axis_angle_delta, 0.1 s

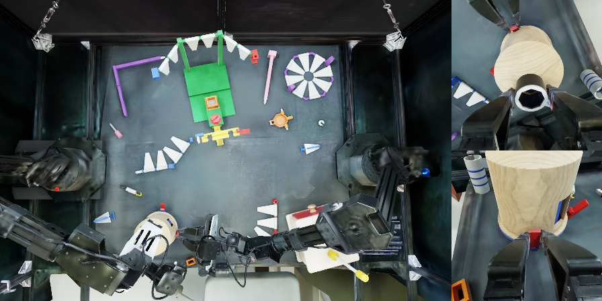R -200 129 53, 15 96 -25, 99 -15 0, 12. L -189 195 167, 0 0 -100, -86 51 0, 36. Camera -20 6 857, 9 -2 -100, -1 -100 2

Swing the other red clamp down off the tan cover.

right position: -0.1 -0.7 -0.1; rotation: -0.65 0.44 0.62 0.4; gripper: 1.0
left position: 0.0 0.0 0.0; gripper: 0.0
